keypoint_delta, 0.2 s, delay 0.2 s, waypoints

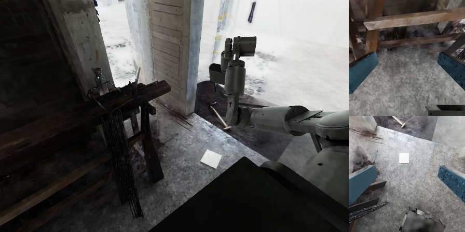R 280 483 781, 23 89 39, 86 0 -51, 94. L -645 787 98, -46 68 57, 80 4 60, 94. Base. Head -36 40. Camera 662, 0 64 77, 100 0 0

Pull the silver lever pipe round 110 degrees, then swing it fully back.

R500500500 L501501500499500500499499500 B512483520 E501499
